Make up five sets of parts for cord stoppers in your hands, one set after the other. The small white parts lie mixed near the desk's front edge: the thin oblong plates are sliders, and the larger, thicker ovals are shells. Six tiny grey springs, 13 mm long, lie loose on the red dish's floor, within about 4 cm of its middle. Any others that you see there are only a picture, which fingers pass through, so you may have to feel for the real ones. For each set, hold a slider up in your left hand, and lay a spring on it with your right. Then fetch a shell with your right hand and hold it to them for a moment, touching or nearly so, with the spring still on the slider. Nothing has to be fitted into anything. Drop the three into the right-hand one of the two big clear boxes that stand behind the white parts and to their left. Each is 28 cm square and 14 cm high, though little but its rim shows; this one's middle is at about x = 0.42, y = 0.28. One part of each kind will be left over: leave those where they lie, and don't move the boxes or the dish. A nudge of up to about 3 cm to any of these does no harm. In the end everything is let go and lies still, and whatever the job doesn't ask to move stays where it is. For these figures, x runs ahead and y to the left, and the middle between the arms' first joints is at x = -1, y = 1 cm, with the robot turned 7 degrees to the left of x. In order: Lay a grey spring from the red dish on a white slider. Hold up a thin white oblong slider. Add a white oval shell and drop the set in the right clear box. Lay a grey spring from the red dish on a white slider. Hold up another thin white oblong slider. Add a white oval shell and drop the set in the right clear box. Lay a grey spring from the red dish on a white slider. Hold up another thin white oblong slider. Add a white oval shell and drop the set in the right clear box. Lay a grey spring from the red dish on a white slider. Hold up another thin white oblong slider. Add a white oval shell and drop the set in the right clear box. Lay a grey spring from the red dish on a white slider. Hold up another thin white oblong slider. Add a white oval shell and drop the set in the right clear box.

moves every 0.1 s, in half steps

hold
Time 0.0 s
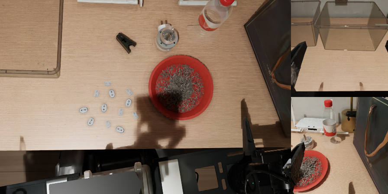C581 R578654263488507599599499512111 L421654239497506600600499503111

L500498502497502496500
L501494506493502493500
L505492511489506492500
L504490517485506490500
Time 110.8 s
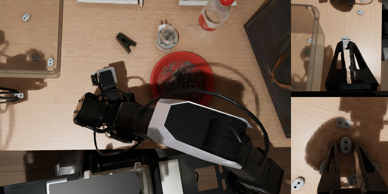C581 R494710279488589545597500526022 L447667273572569506508501400008

R500502502500500500495
R502502500500498500491
R502502500500498500491
R502502498500500500493
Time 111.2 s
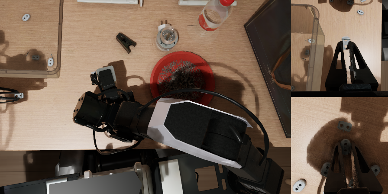C581 R494710280487588545596500526013 L447667273572569506508501400008

R504502499500500498494
R502502498498500498495
R500502498498500500495
R502490498500500500506
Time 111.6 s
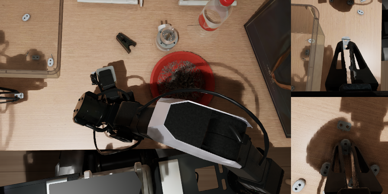C581 R494710280488588545596500526013 L447667273572569506508501400008

R500476500
R500480500
R494486501
R496492501
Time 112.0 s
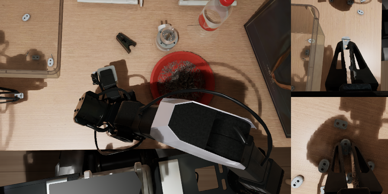C581 R495708280489589544596499527013 L447667273572569506508501400008

R496494501
R496494501
R496494501
R496496501
R498496502
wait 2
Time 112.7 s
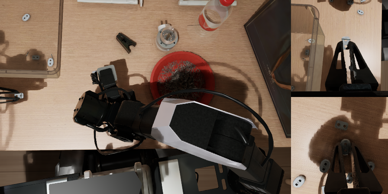C581 R495707280488589545596499527013 L447667273572569506508501400008

hold
hold
R500494500 L499500504
R500486500 L499498506
R498468502504490501500 L498498512
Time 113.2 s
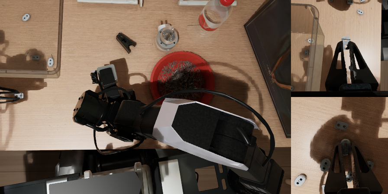C581 R494706280488589545596499527013 L447667273572569506508500400008

R496456501508482503500 L500498518
R494438503511472506500 L499500526
R493430505513464506500 L500502530
R487426510513464508500 L499504534
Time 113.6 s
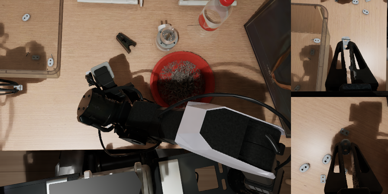C581 R493695281478585548590498544013 L446667277572569507508501400008

R482428514513466510500 L499504536
R475434519513464512500 L499504538
R473436525513464512500 L501504538
R468442530511466511500 L501506538
